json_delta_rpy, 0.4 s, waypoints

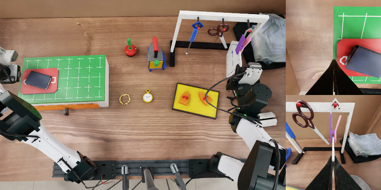R 374 -345 180, 98 -9 -20, -9 -100 -1, 4. L 360 544 134, 13 1 -99, 4 -100 -1, 0. Camera 25 35 903, 32 0 -95, -2 -100 0

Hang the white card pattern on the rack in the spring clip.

{"right": {"position": {"x": 3.2, "y": 3.8, "z": 2.8}, "rotation": {"roll": -0.4, "pitch": -0.4, "yaw": 0.8}, "grip": 0.00}, "left": {"position": {"x": 0.0, "y": 0.0, "z": -0.3}}}
